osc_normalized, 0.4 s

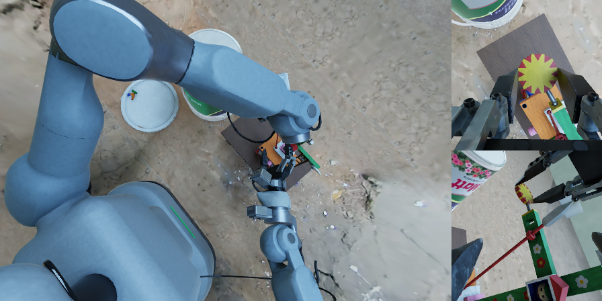R 475 -1 478, 67 70 -26, 52 -19 84, 100. L 529 96 461, 19 24 -95, 88 -47 6, 36. Camera 274 3 1205, 9 11 -99, 77 -64 0

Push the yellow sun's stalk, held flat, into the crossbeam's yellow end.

[0.000, 0.000, 0.000, 0.000, 0.000, 0.000, -1.00, 0.001, -0.026, -0.003, -0.007, 0.004, 0.002, 1.00]
